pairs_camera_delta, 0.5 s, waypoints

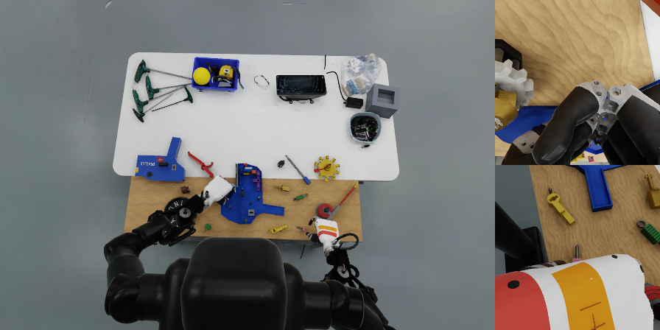R 232 243 1244, -62 4 78, 30 -91 28, 27, tips -40 127 184, -43 175 202, -46 125 145, -65 132 133, -87 137 128. L -66 124 1321, 51 37 78, 52 -85 6, 0, tips 37 118 195, 39 156 206, 41 119 149, 61 124 139, 84 127 136. Camera 1306, 0 -29 -96

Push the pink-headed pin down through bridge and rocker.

R: position x=-6 y=+5 z=+20 rotation rx=+0.2 ry=+0.0 rz=-0.1 grip=+7 thumb thumb_x=+0 thumb_y=+0 thumb_z=+0 index index_x=+0 index_y=+0 index_z=+0 | L: position x=-4 y=+7 z=+4 rotation rx=-0.9 ry=-0.7 rz=+0.1 grip=-1 thumb thumb_x=+0 thumb_y=+0 thumb_z=+0 index index_x=+0 index_y=+0 index_z=+0 middle middle_x=+0 middle_y=+0 middle_z=+0
